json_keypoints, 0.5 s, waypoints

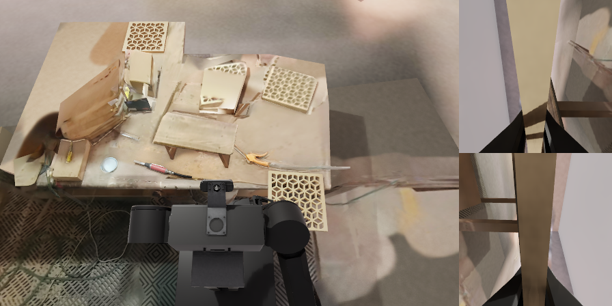R 130 -323 15, 100 -3 -3, 3 0 100, 16. L 233 -235 13, 15 -99 -1, -3 1 -100, 16. Camera -183 -41 1359, 46 1 -89, 1 -100 -1
{"right": {"points": [10.6, -319.0, 19.1, 129.8, -323.2, -2.8, 131.0, -323.1, 33.2]}, "left": {"points": [215.5, -116.1, 14.3, 232.5, -234.7, -5.3, 233.5, -235.0, 30.7]}}

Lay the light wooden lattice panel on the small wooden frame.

{"right": {"points": [20.8, -297.2, 123.2, 140.5, -295.4, 109.5, 141.1, -295.5, 129.5]}, "left": {"points": [217.2, -94.4, 120.5, 238.6, -212.5, 110.5, 239.1, -212.4, 130.5]}}
